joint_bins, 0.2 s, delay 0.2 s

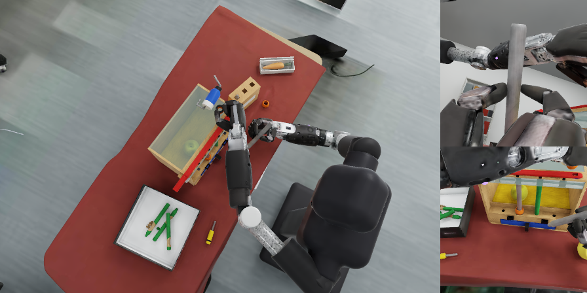R joints -12 -21 11 -93 -41 -32 30, 330 -165 219, 7 75 66, 93 -29 23, 15, tips 19 19 141, 20 60 144, 4 36 87, -12 31 84, -31 30 83. L joints -103 2 -75 -42 -70 -10 -5, 492 -187 268, 73 -30 -61, -38 -92 0, 36, tips 14 15 141, 13 74 147, 15 37 84, 30 31 80, 47 27 75. Camera 324 192 1409, 10 -21 -97, -91 -42 0

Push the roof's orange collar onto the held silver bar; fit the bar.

128 128 128 128 128 128 128 0 128 128 128 128 128 128 128 128 128 128 128 128 128 128 128 130 123 127 137 126 129 133 109 128 128 128 128 128 128 128 128 128 128 128 128 128 128 128
